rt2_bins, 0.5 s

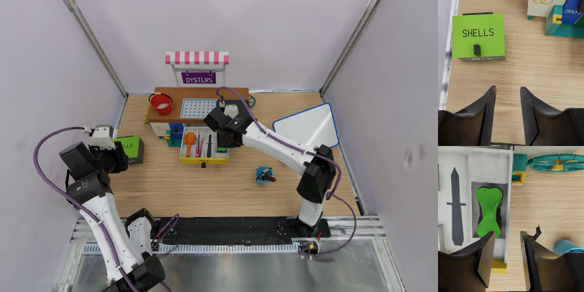R 310 -13 168, 58 0 -81, 2 -100 1, 35. L 212 374 239, 83 6 -56, 6 -100 -1, 30. Camera -116 13 863, 51 2 -86, -1 -100 -2

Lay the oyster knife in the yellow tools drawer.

0 94 83 121 118 166 159 138 128 128 128 128 128 128 168
